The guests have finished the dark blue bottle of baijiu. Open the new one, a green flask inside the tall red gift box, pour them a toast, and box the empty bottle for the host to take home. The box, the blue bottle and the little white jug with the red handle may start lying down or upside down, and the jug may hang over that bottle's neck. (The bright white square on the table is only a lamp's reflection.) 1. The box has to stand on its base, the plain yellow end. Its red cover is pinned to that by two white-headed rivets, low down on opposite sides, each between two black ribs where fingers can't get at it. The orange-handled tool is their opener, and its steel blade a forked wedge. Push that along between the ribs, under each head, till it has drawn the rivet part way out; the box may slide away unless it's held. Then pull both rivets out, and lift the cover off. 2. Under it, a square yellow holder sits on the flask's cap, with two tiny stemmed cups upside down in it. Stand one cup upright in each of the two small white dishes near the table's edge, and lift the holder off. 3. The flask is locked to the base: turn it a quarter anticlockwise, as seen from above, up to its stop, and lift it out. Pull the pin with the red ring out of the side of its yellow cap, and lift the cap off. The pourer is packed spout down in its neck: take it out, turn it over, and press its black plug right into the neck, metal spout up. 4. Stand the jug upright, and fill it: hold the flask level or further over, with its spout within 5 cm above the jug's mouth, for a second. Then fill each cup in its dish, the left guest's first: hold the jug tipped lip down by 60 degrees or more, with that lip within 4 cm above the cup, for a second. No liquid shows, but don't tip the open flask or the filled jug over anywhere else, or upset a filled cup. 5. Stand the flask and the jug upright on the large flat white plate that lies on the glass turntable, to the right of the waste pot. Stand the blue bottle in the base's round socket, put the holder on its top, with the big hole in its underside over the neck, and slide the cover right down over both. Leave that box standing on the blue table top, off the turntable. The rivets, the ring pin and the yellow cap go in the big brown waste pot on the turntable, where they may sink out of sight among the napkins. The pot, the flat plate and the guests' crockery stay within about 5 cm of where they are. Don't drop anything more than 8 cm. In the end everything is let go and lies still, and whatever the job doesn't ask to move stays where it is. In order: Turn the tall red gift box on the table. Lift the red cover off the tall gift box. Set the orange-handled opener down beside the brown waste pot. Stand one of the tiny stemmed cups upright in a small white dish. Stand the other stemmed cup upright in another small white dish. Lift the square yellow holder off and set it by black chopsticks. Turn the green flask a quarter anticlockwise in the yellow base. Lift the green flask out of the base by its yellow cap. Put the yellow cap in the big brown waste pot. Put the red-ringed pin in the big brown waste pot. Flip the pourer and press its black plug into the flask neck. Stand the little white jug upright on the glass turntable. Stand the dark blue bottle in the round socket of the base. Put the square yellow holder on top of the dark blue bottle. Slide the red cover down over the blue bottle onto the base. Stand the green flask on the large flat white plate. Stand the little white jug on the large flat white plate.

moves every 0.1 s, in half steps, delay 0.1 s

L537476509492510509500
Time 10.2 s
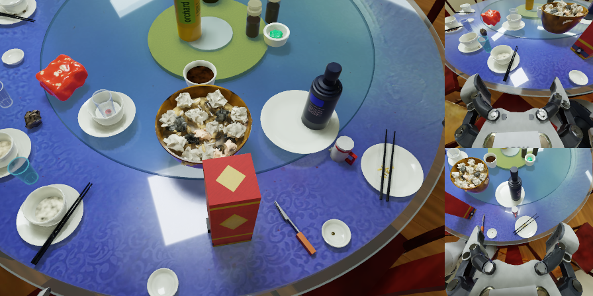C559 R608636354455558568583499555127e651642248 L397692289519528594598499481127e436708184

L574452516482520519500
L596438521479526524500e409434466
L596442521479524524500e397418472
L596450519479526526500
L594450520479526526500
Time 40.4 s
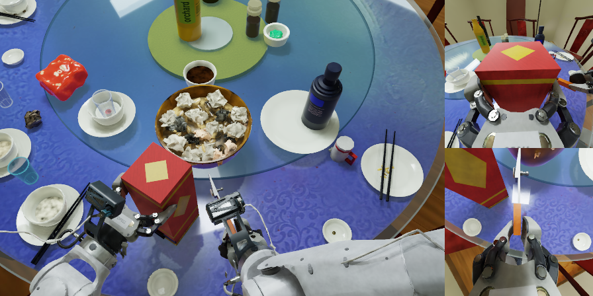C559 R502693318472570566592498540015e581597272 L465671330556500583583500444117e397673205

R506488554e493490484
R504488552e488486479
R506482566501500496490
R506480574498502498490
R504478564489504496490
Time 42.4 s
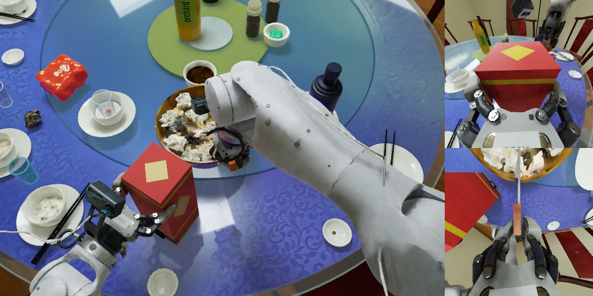C559 R502674344494599510592502539015e560609279 L465671330556500583583500444117e397673205

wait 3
R503500494515500505490
R505500487529500510490
R510500471530496512490
R510504467528494512490
R515510466522488510490
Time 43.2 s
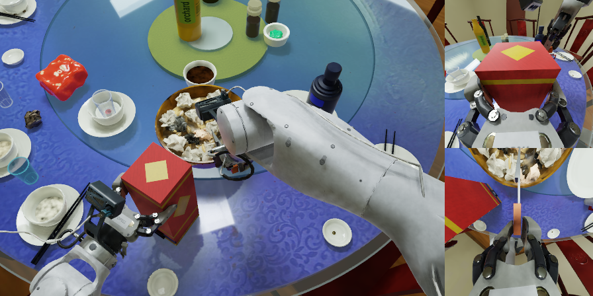C559 R503674343486595529592501539015e569601274 L465671330556500583583500444117e397673205

R515514464520482510490
R517520463515476509490
R518522459511470508490
R522528459511468508490
R524532458509468508490
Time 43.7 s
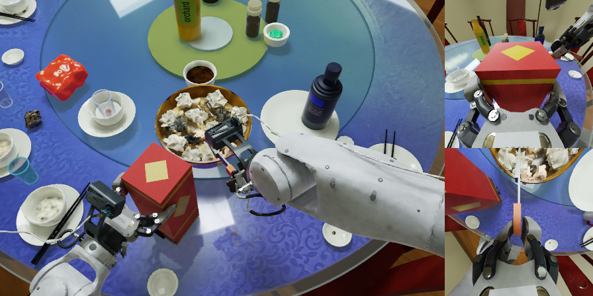C559 R506678336470587539582502558015e585595268 L465671330556500583583500444117e397673205

R529544455507470507490e569510501
R529552455509470508490e568516505
R519540465503480505490
R515548472501484504490
R514556480507478507490
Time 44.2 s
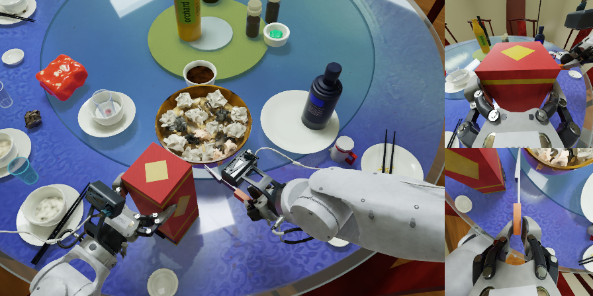C559 R511688327454581537564501577015e599598269 L465671330556500583583500444117e397673205

R519562477501480504490
R516564483501482504490
R510568490505480505490
R513574486501482504490
R510548490499490504490
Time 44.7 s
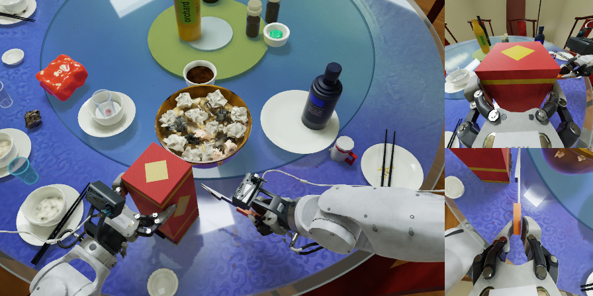C559 R515704324444577531548500588015e603603275 L465671330556500583583500444117e397673205

R507538493500492502490
R503536494504490503490
R505536493502492502490
R505530493500492502490
R503524494500494502490
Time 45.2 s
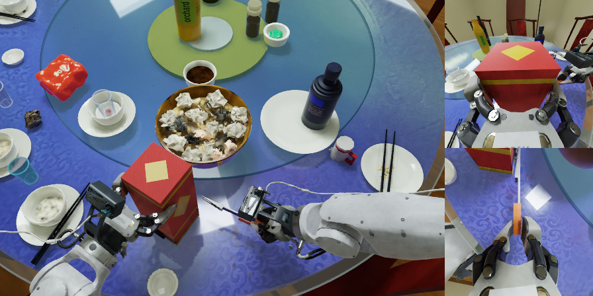C559 R516712323440575528541499591015e603608280 L465671330556500583583500444117e397673205

R504518499502496502490
R502514498
R502516498500496502490
R501516496
R502514498502496502490
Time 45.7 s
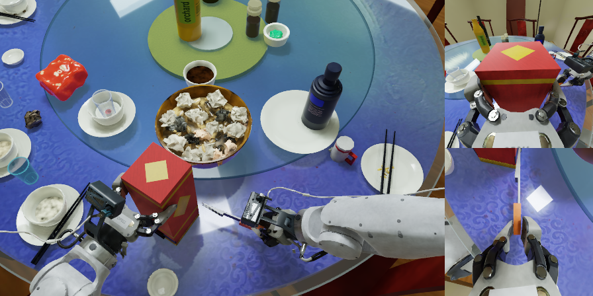C559 R517716322438574526538499593015e603610282 L465671330556500583583500444117e397673205

R500506500
hold
hold
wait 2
R487520495497504495490
R473540493494510489490
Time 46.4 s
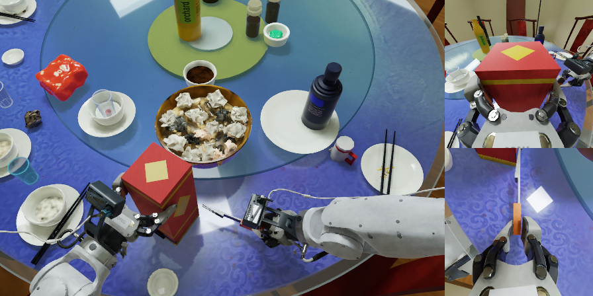C559 R516719323438574526538499592015e601611284 L465671330556500583583500444117e397673205

R465534493496504491490
R461516501
R465506514
R466504518
R468500518
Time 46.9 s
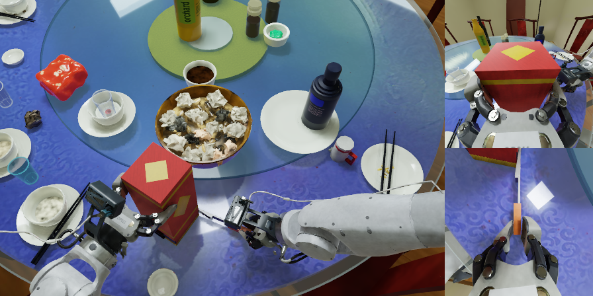C559 R508724324442577526540499592015e592614288 L465671330556500583583500444117e397673205

R468500518
R468500520
R468500520
R468500520
R468500520
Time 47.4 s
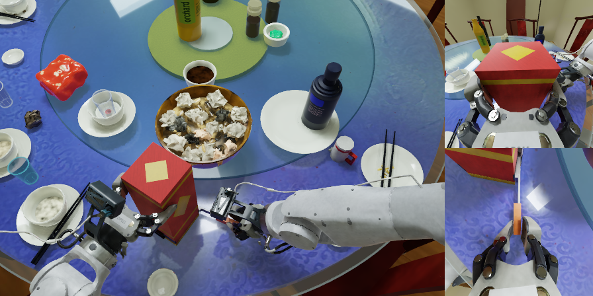C559 R500724329442577526540499592015e587617291 L465671330556500583583500444117e397673205

R465498522
R465498522
R480498521
R494500521
R506500523
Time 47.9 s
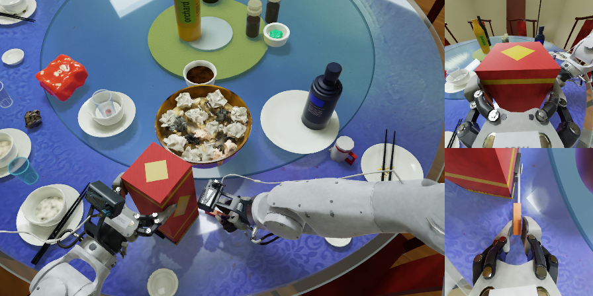C559 R494724333442577525539500592015e582619293 L464671330556500583583500444117e397673205

R512498525
R515498525
R508500510
R506500509
R506500511
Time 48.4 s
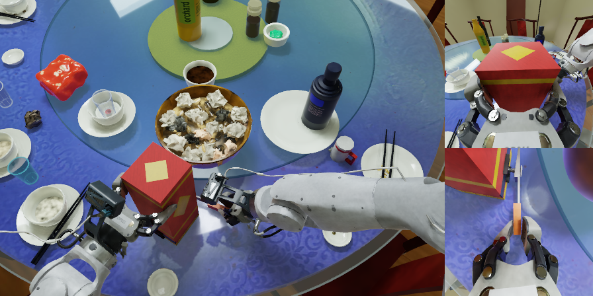C559 R496724337442577526539499592015e583620293 L465671330556500583583500444117e397673205

R510500514
R510502512
R507502507
hold
hold
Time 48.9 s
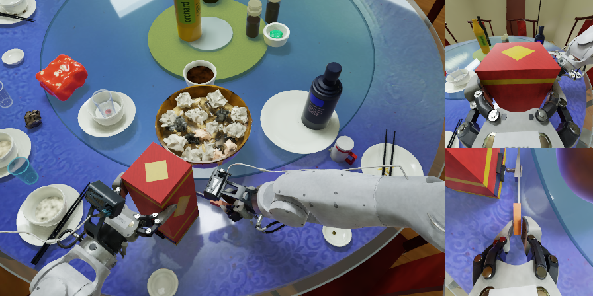C559 R498724340442577526540499592015e586620293 L465671330556500583583500444117e397673206

hold
R521478498504502509490 L500478500
R542456496510502520490 L500454500
R550438483509502518490 L500416500
R545430468504502511490 L500390500
R535414458503504507490 L500374500506500501490e496490522
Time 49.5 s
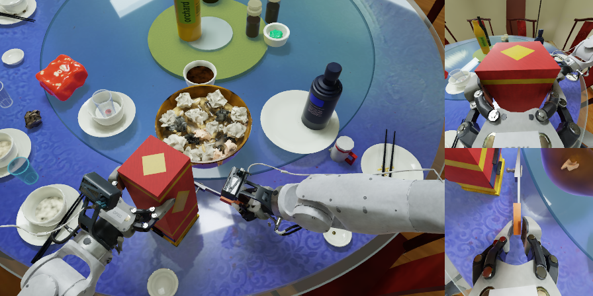C559 R506713337434569531541499591015e597615287 L464659330556501583583498444117e396670208

R534408452502506502490 L500370500506500501490e500498533
R530412463502512500490 L500366500506500499490
R526418481502520500490 L498364500506500499490
R519438498500522500490e528478459 L496384501506498499490
R510456510500520500490e515488476 L498402500506498499490
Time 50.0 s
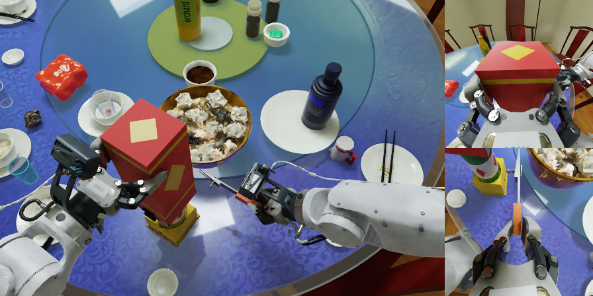C559 R514693331439568540554499584015e608605274 L464630330556501583583499444117e395667217

R507466516500522500490 L500416500
R504476509502514498490 L498438500e507500538
R499486514502512498490 L498438502e507498540
R501494527498520498490 L498428502
R499492535498522500490 L498414500
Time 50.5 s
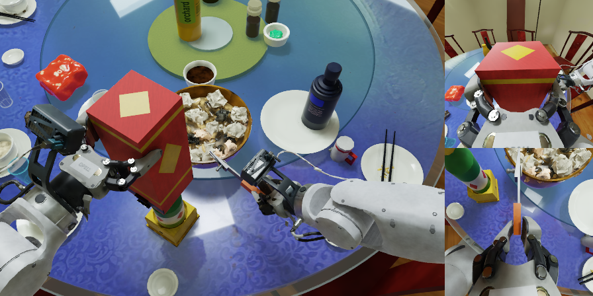C559 R516689336447569549568499574015e607602271 L465615330556501583583500444117e396664226

R497494524500514500490 L498440500
R497496524498514498490 L482446501
R496494532495518495490 L463444503
R494492533497518495490 L459440502
R493490525493512493490 L451454513
